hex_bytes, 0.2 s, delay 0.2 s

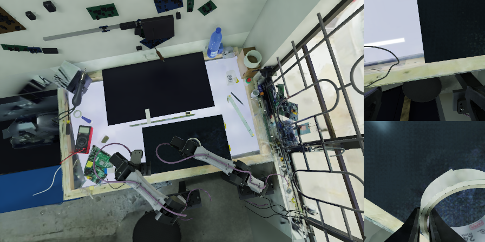R 50 1179 49, 3 100 -1, 54 -1 84, 9. L -218 1088 -46, 6 100 0, 100 -6 5, 90. Camera 1252, 0 98 19, 100 0 0

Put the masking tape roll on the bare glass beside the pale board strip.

7FD801800800800800FB0800800800800800800000
